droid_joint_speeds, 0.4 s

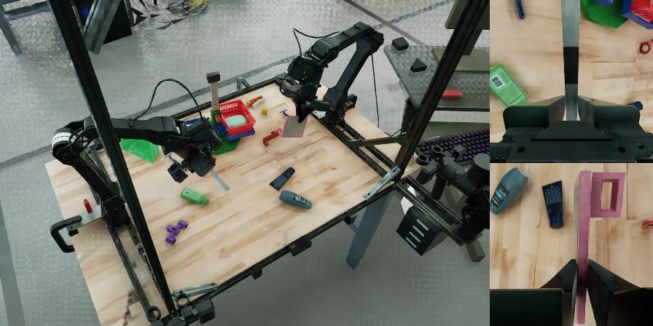R joints 6 59 53 -58 -11 9, -55 -227 174, -23 42 -88, 97 4 -24, 6. L joints -14 79 58 -45 -15 76, -34 145 140, 15 -46 -88, 2 -89 46, 14. Camera -791 462 1036, 57 -36 -74, -53 -85 0

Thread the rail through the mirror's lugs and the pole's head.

[-0.39, -0.05, 0.12, 0.22, -0.08, -0.34, 1.00, 0.10, -0.29, -0.20, 0.24, -0.43, -0.09, 1.00]
